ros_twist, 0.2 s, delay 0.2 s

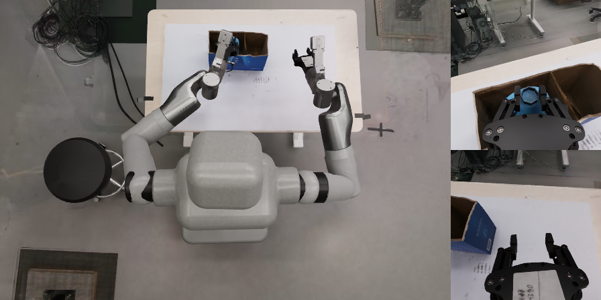R 513 -295 215, 83 11 -54, 14 -99 1, 41. L 572 -19 198, 89 -28 -37, -30 -95 0, 26. Camera -10 7 1323, 13 -1 -99, 1 -100 1

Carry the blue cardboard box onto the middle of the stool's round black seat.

right_twist: {linear: {x: 0.001, y: -0.003, z: 0.002}, angular: {x: 0.00, y: 0.00, z: 0.00}}
right_gripper: {position: 0.042}
left_twist: {linear: {x: 0.000, y: 0.000, z: 0.000}, angular: {x: 0.00, y: 0.00, z: 0.01}}
left_gripper: {position: 0.042}
